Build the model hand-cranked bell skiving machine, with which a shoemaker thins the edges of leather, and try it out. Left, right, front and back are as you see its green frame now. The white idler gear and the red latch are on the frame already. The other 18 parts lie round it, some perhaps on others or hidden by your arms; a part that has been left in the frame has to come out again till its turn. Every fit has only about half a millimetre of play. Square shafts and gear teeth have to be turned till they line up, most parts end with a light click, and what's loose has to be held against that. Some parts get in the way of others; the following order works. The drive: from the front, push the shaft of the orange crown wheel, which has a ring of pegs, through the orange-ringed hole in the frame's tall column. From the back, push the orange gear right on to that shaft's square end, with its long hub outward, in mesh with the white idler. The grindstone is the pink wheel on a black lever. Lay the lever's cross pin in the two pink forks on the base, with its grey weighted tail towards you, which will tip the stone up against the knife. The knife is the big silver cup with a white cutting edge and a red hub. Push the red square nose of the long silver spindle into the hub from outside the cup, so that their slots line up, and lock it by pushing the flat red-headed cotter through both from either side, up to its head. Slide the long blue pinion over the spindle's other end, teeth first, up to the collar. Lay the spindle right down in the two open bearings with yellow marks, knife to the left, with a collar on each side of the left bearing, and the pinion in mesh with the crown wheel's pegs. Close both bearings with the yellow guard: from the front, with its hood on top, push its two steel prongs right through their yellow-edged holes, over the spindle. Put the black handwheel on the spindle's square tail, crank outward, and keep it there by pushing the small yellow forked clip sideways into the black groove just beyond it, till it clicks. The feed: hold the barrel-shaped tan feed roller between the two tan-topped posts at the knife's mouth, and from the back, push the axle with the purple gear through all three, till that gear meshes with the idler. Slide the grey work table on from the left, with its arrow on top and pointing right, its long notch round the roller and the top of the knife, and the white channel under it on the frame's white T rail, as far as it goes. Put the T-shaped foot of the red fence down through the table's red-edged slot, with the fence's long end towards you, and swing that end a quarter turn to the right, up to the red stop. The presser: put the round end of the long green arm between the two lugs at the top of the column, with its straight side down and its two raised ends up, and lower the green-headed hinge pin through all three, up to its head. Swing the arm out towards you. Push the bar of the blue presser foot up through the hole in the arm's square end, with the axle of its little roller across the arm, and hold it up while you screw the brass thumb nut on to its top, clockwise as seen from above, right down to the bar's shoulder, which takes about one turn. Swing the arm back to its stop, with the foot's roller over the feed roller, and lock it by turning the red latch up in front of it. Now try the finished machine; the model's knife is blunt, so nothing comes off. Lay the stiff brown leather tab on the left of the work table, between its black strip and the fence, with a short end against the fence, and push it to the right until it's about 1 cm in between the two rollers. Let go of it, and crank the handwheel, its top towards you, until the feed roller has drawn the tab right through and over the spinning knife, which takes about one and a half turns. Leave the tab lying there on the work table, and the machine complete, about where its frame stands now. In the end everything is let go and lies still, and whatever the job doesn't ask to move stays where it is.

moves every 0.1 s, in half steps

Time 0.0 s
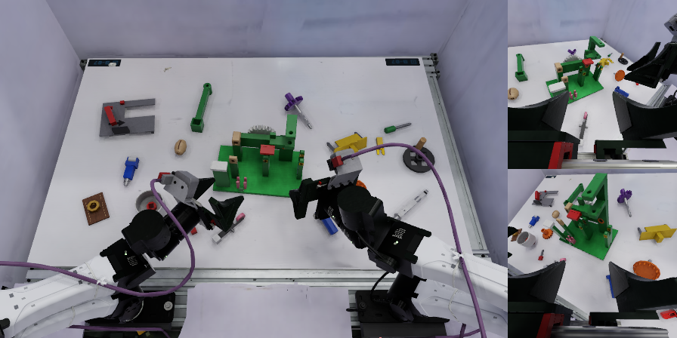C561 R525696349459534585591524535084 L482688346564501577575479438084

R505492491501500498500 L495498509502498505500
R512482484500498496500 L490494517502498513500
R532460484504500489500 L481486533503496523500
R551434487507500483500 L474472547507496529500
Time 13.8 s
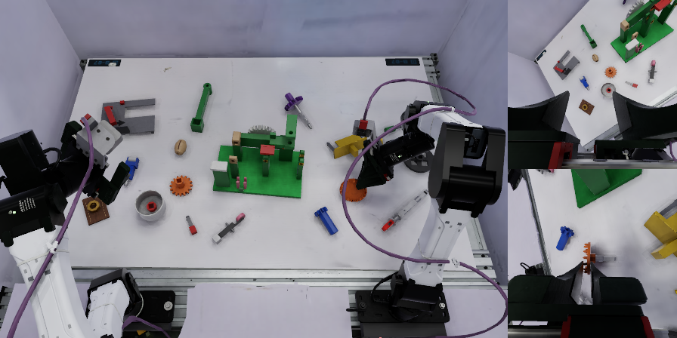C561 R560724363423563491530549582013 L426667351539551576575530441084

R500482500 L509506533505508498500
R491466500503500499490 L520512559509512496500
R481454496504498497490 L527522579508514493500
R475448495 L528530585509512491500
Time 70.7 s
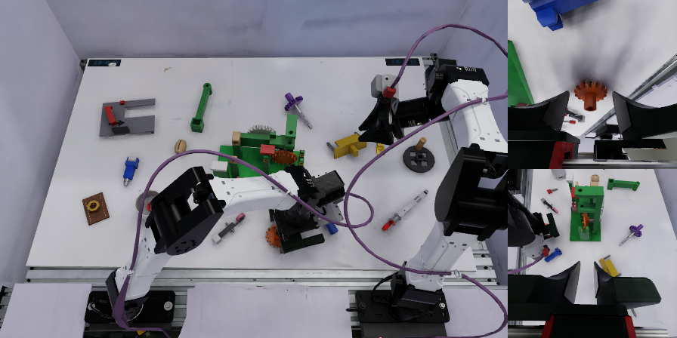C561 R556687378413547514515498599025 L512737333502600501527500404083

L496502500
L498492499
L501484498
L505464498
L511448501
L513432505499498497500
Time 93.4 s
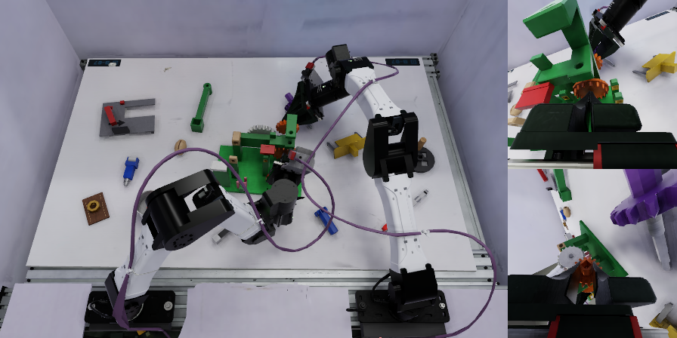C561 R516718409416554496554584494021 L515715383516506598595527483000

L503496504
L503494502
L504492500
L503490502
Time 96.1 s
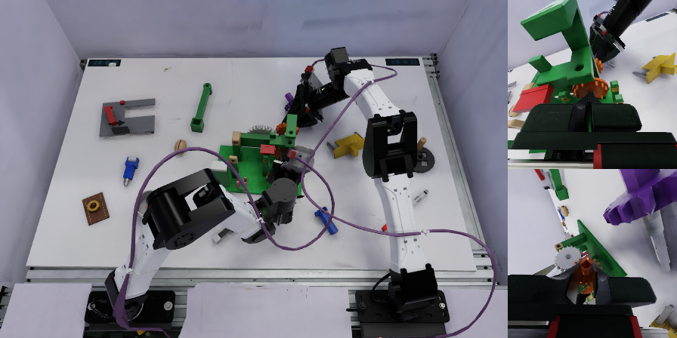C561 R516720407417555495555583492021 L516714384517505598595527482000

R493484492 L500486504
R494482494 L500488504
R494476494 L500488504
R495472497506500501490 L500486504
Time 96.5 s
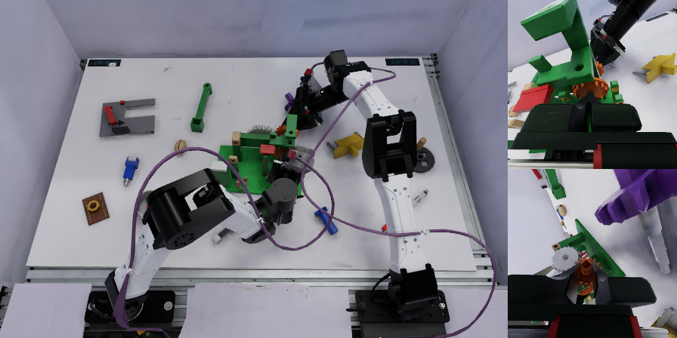C561 R516722406417555494556583491021 L516714384517505598595527482000

R495470497506500501490 L500486504
R495466497508500502490 L499488506
R493466496508500502490 L500488504
R493466496508500502490 L500488504
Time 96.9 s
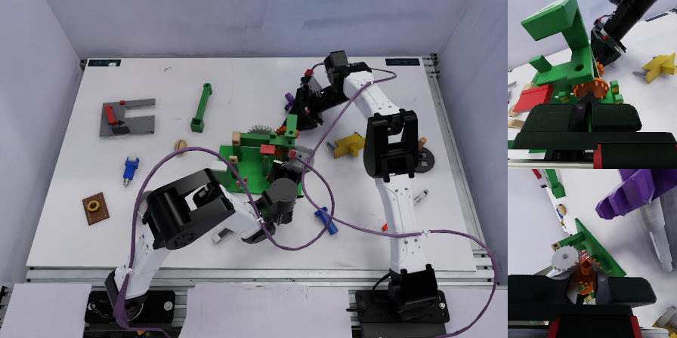C561 R516720406417555494556583492021 L516714384517505598595527482000

R494474499506500501490 L500486504
R495488497 L500488504
R497498496 L500488504
R498502495 L500488504
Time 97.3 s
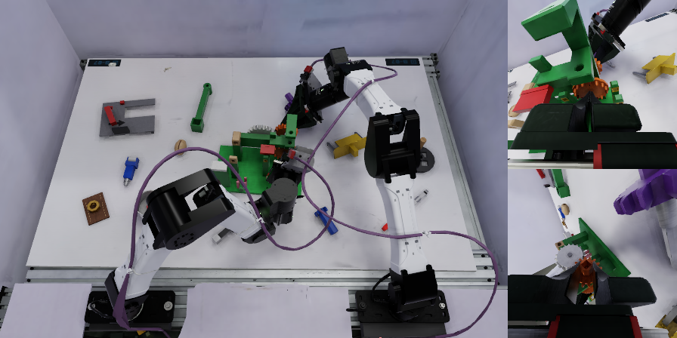C561 R515718406417555495555583493021 L516714384517505598595527482000

R499498497 L500488504
R500498496 L500488504
R500498496 L499488506
R498498495 L500488504
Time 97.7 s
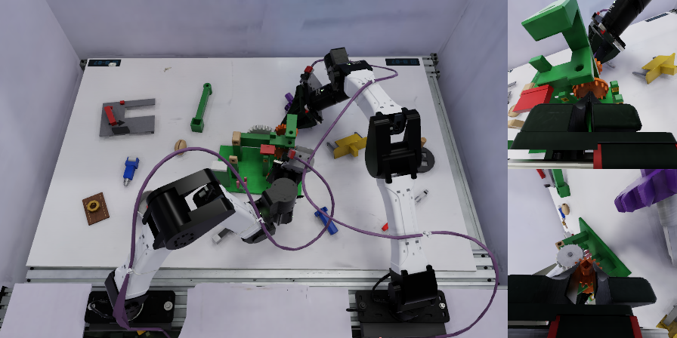C561 R515718405417555495555583493021 L516714384517505598595527482000

R499500497 L499488506
R499500497 L499488506
R499500497 L500488504
R497500496 L500488504
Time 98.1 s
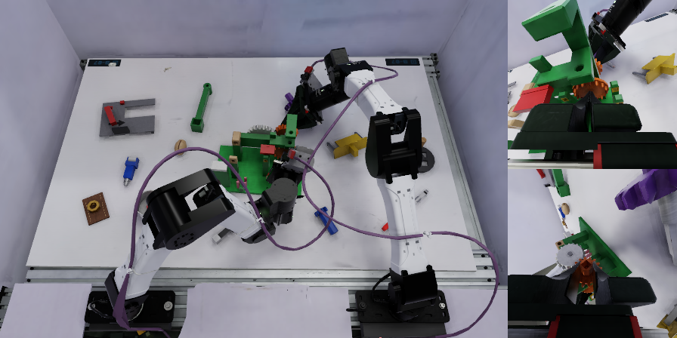C561 R515718405417555496555583493021 L516714384517505598595527482000

R498500495 L500488504
R498500495 L499488506
R498500495 L499488506
R498500492 L500488504
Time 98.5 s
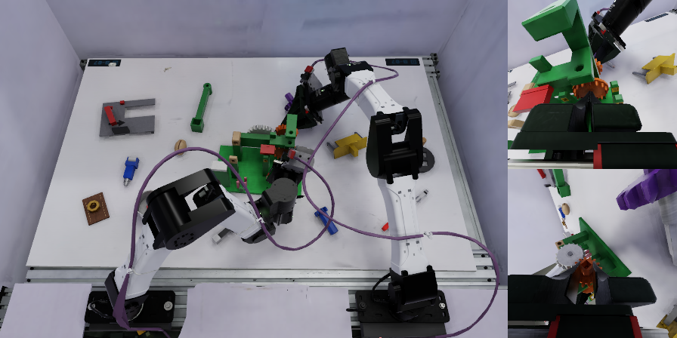C561 R515718405417555496555583494021 L516714384517505598595527482000

R498502492 L500488504
R498502492 L499488506
R498502492 L499488506
R498502492 L500488504
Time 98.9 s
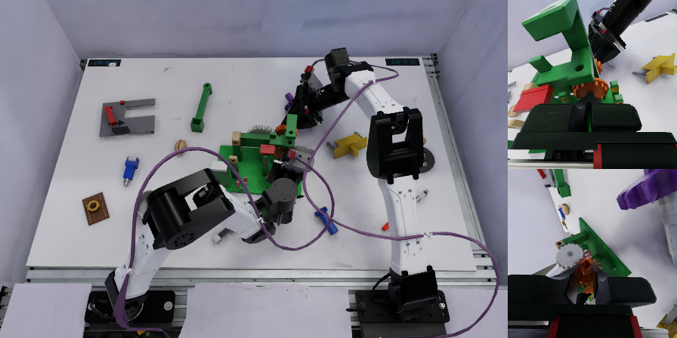C561 R515718405417555497555583495021 L516714384517505598595527482000

R498502492 L500488504
R498502492 L500488504
R498502492 L499488506
R498500495 L499488506
R498500495 L500488504
R498502495 L500488504
R498500495 L500488504
R498502495 L500488504
R498500495 L500488504
R498500495 L499488506
R498500495 L499488506
R498500495 L499488506
R498502495 L499488506
R501500498 L500488504
R503500502500500500490 L500488504
R503498504499500506490 L499488506
R504498505498498512490 L500488504
R504496505498498520490 L500488504
R504496505500498525490 L500488504
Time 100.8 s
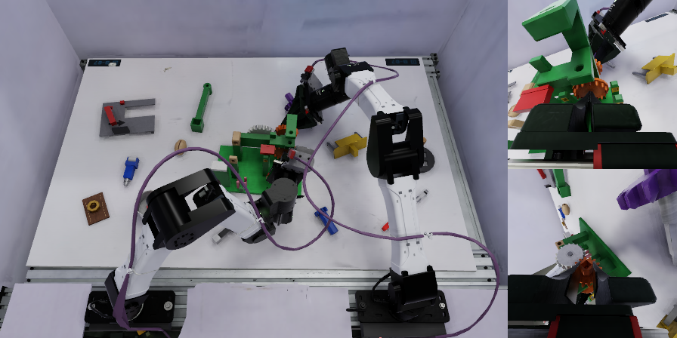C561 R515718405416555497555584495021 L516714384517505598595527482000

R503496504500498532490 L499488506
R503496504502498538490 L499488506
R504494505501498531490 L499488506
R504494505502498524490 L499488506
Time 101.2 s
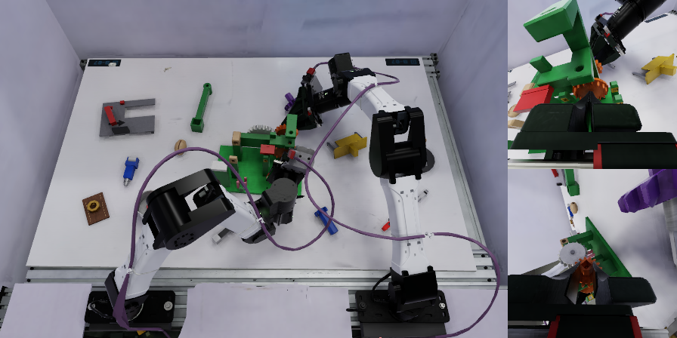C561 R515718405411545497545589495021 L516714384517505598595526482000

R503496504502498517490 L499490506
R503496504503498515490 L497490505
R503496502501500514490 L497490505
R502496501500500512490 L497490505
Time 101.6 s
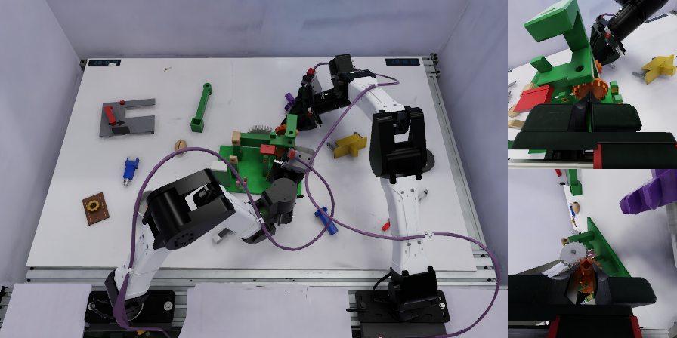C561 R515718405409542497542591496021 L516714384517505598595526482000

R503496499501500510490 L497490505
R501496498500498509490 L497490505
R501496498500498509490 L497490505
R500496496498498508490 L497490505
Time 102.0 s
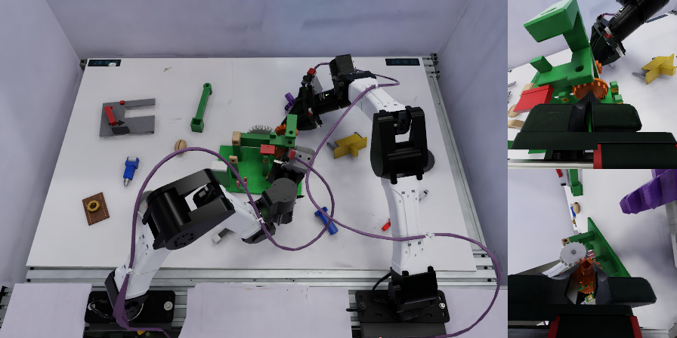C561 R515718405409542497542591496021 L516714384517505598595526482000

R500496496498498508490 L497490505
R498496495500498509490 L497490505
R499498493498496508490 L497490505
R498498492498496508490 L497490505
R498498492498496508490 L497490505
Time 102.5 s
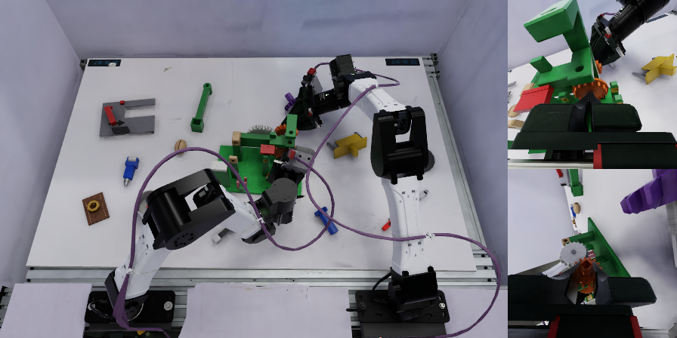C561 R515717405409541498541591497021 L516714384517505598595526482000

R498498492498496508490 L497490505
R498498492498496508490 L497490505
R498498492498496508490 L497490505
R498496492498496508490 L497490505
R498498492498496508490 L497490505
R498498492498496508490 L497490505
R498498492498496508490 L497490505
R499500497498498503490 L497490505
R500500500500500500490 L497490505
R501500503 L497490505
R503498506497498501490 L497490505
R501498507497498496490 L497490505
R499498506496498491490 L497490505
R501502507495498488490 L497490505
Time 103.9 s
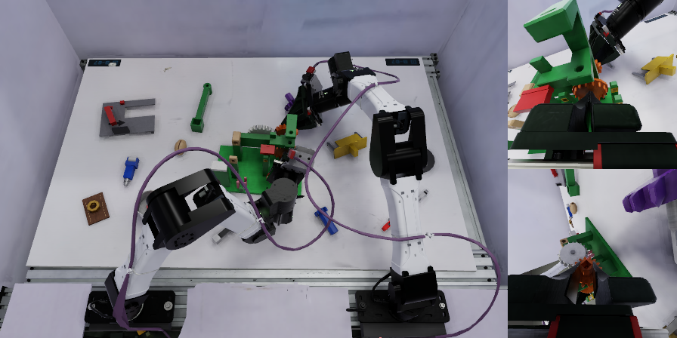C561 R515717405412547497547588497021 L516714384517505598595526482000

R501502507495498488490 L497490505
R501502507495498488490 L497490505
R502502505496500486490 L497490505
R501502507496500491490 L497490505
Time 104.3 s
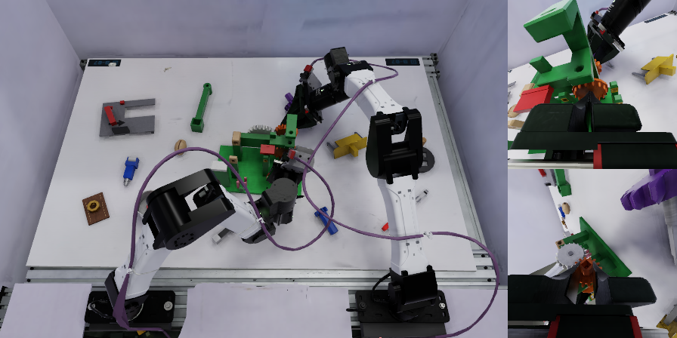C561 R515717405417556496556583496021 L516714384517505598595526482000

R501502507 L497490505
R501502507 L497490505
R501500507497500505490 L497490505
R501500507496500507490 L497490505
